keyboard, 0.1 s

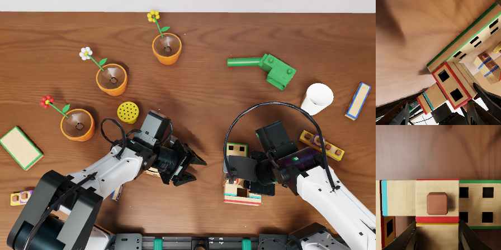R 146 825 151, -39 92 4, 10 0 100, 31. L 26 829 173, 78 62 -12, 53 -53 66, 47. Camera 901, 0 94 34, 100 0 0

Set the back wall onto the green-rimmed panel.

R> a1 x31
